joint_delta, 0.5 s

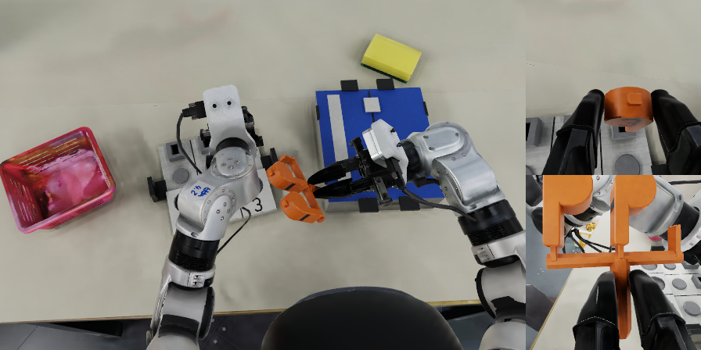R joints -60 -45 28 20 47 13 84, 285 -28 172, -20 97 -16, 98 20 -3, 14. L joints -56 11 -5 5 -46 55 48, 441 91 115, 88 6 -47, 11 -99 7, 30. Camera 76 54 682, 41 -2 -91, -4 -100 0

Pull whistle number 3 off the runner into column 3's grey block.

R500500500500500500500486 L470457475645570411521470
